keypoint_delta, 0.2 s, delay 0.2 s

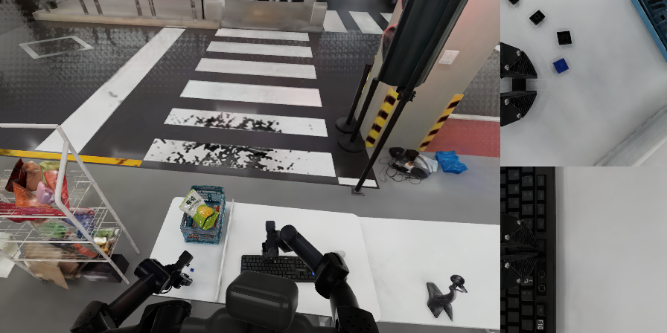R 118 1291 555, 0 100 4, 100 1 -1, 3. L -296 1312 457, 22 94 27, 78 0 -62, 15. Camera 1332, 1 72 69, 100 -2 0

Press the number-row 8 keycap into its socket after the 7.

R501506500505499499496499499 L500500500493500506508500494
